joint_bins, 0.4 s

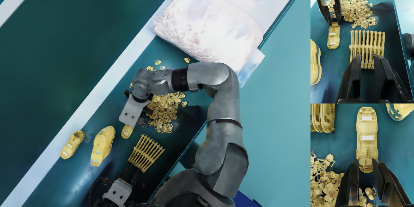R joints -51 -59 60 0 13 8 58, 223 -113 16, -12 47 -88, 98 21 -1, 18. L joints 12 29 -12 -47 11 28 -69, 118 17 72, 7 -85 -52, -100 -9 1, 17. Camera 136 -108 759, 8 -10 -99, -78 -63 0

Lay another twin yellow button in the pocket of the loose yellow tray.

129 127 128 124 128 130 127 41 128 128 128 128 128 128 128 54
